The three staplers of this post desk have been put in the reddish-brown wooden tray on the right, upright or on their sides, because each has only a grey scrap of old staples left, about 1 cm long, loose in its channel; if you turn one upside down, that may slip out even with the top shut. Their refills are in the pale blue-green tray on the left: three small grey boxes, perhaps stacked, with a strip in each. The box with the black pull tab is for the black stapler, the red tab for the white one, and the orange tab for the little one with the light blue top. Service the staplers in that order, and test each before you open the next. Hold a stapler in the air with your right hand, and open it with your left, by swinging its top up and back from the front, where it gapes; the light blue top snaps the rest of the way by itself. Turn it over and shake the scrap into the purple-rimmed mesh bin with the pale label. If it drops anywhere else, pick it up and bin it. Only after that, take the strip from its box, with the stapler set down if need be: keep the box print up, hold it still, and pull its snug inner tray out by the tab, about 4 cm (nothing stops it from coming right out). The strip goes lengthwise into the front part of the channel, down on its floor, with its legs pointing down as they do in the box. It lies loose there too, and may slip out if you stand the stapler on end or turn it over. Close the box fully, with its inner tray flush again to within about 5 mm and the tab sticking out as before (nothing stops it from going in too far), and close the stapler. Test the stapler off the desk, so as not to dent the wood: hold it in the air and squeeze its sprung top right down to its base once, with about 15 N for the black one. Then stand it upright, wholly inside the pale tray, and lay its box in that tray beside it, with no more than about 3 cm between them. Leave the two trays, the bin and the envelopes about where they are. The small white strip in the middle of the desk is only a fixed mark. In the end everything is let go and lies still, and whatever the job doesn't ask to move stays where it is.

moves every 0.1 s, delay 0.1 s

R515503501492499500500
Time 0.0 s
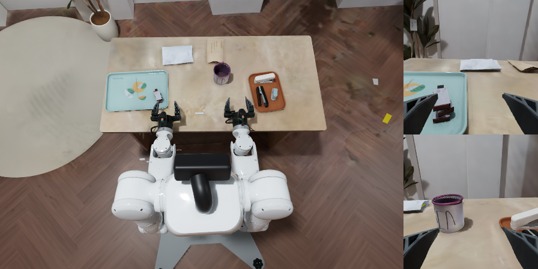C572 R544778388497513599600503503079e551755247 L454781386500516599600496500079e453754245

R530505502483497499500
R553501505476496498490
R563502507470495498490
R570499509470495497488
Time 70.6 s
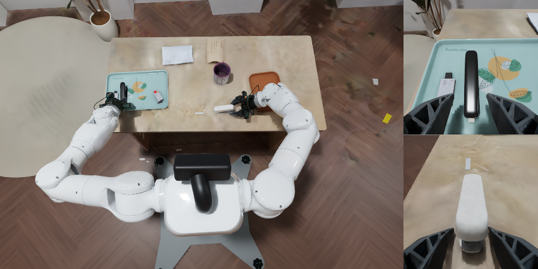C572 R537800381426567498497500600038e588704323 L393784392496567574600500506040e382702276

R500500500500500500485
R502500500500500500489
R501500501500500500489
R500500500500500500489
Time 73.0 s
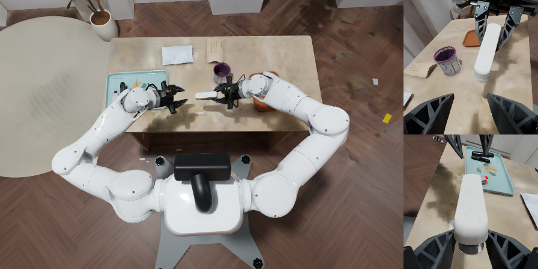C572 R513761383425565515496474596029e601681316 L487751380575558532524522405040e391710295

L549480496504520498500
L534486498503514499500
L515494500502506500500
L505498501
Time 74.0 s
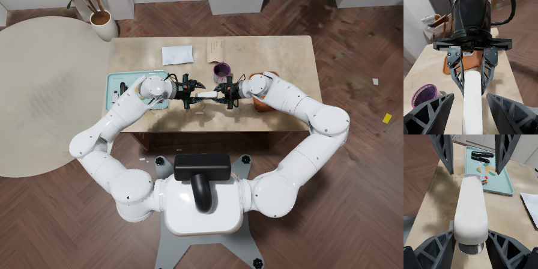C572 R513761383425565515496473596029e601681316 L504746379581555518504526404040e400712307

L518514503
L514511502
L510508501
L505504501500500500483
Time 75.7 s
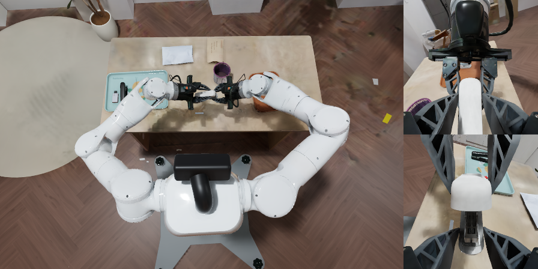C572 R513761383425565515496474596029e601681316 L506743378592537512502526403028e401717305

L457492498500505477500
L454502500500505477500
L459512503499504481500
L466517505499503484500
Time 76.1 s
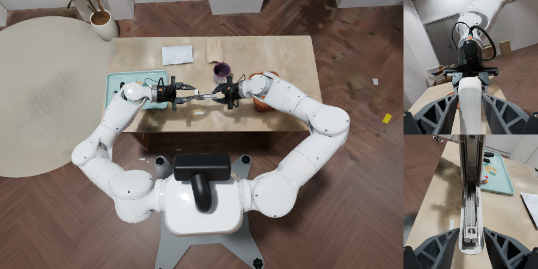C572 R513761383425565515496474596029e601681316 L492739376600508505502527404028e399720300

L482513504499501492514
L493509503499499499514
L500500500500500500510
hold
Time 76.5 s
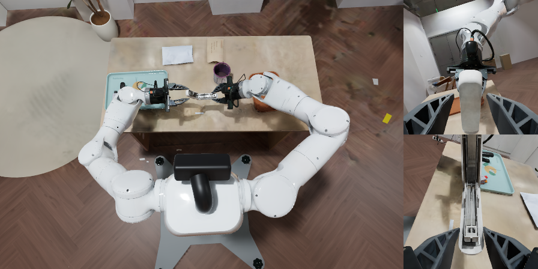C572 R513761383425565515496473596029e601681316 L485743377600498503503525403041e402724301

hold
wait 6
L482501500500499500500
L465503500500498501500
R505499517505507501490 L458516508496479509500
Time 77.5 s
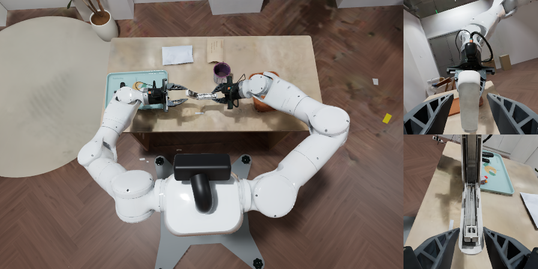C572 R513761383425565515496473596029e601682316 L481743377600498503504526403041e401722299

R511499534510513501490 L464524513493465515500
R510502521506509500490 L479519499494477511500
R514502532509513501490 L486520498492476510500
R521500555517521502490 L482526509488464513500
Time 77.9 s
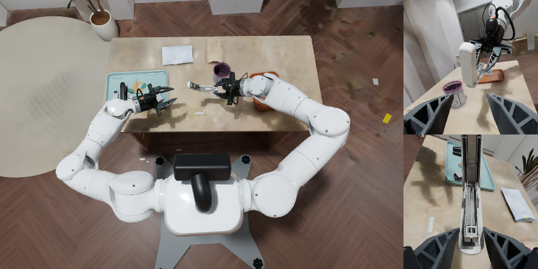C572 R515760394427560533510463592029e601683315 L468751382590514540537521409041e389714285

R527502564519525502490 L480530504484461513500
R525502563519525502490e492528507 L484530502483462511500
R523502562521524501490e485533511 L483530504481461508500
R523503562523525500490 L484529506480461506500
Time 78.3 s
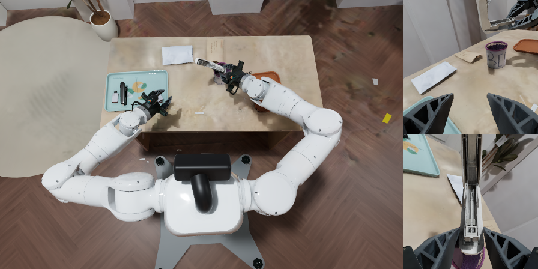C572 R525758421444542571541439568029e598690318 L457763387548542577580513442041e385710277

R518507543527519488490 L484527508480461502500e528551515
R512510524531515477490 L484525510480461499500e542560520
R505512508529510471490 L481527511480460495500
R502513500526506467490 L480527513481460494500
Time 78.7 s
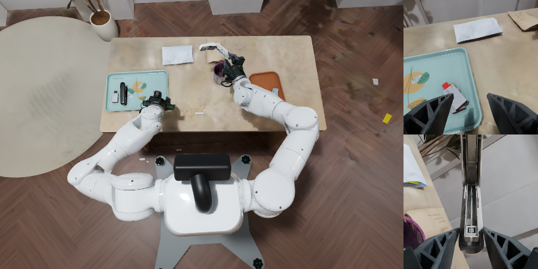C572 R532758437472513595538410523029e587702324 L449776390501568573600505494041e397727283

R502506499522503467490e478522504 L484520511486470494500
R502503499519502468490e483518502 L489514509491479494500
R503498500517501469490 L491507505496489497500
R500498499515499468490 L498501503499497499500
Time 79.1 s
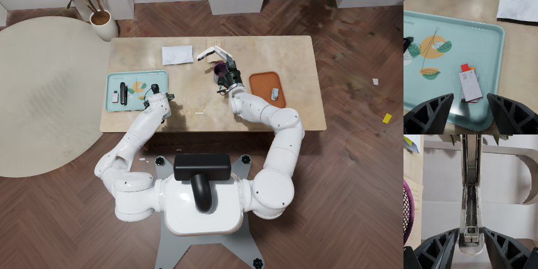C572 R532758437477491597487402488029e577709327 L443784393481581555594500533041e412738292

R500496499512497468490
R499493500510496468490
R498491501510494469490
R497492500510492470490
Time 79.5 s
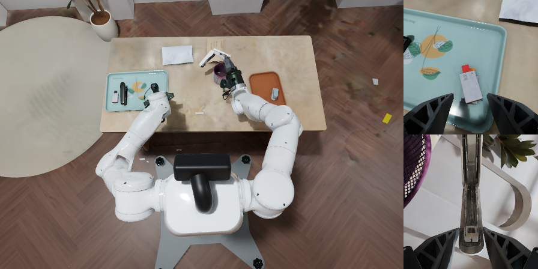C572 R531756437468488594451417472029e574707329 L442784394481581555594500533041e413739293

R499494500508493475490
R499494500506494479490
R500497501498499496490
R503499501490505512490e512495497
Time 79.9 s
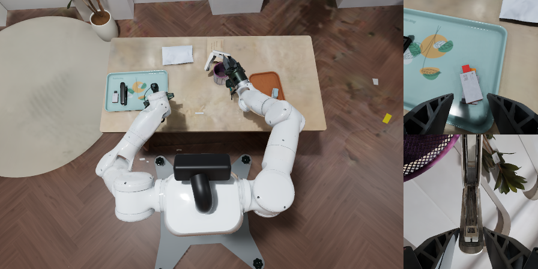C572 R530754437456491589432438461029e574701331 L442784394481581555594500533041e413739293

R504502500482511526490e519495493
R507500500477515535490
R503499499474515537490
R504497501474515536490
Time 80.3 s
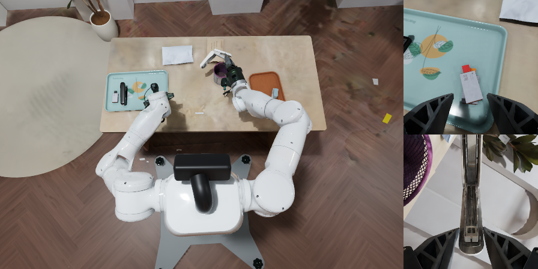C572 R533756437476509597464407500029e581697328 L442784394481581555594500533041e413739293

R506496502471513534490
R509498503468511532490
R511494505469510528490
R510494505471509526490
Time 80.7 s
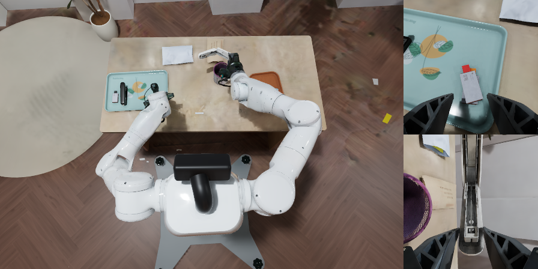C572 R535758437481541589507410542029e587692326 L442784394481581555594500533041e413739293

R510494506479507519490e505497497
R511494506487505512490e502502498
R507499502493503506490
R505500502
